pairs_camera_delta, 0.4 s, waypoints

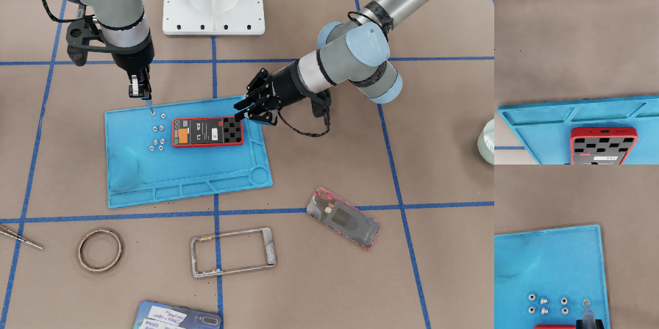R -210 -151 818, -5 41 91, -6 -91 41, 15. L -14 -119 879, -75 31 58, 6 91 -40, 22. Camera 805, 5 -41 -91

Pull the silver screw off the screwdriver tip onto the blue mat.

R: position x=+0 y=-1 z=+1 rotation rx=+0.0 ry=+0.0 rz=-0.1 grip=-15 | L: position x=-154 y=+3 z=+11
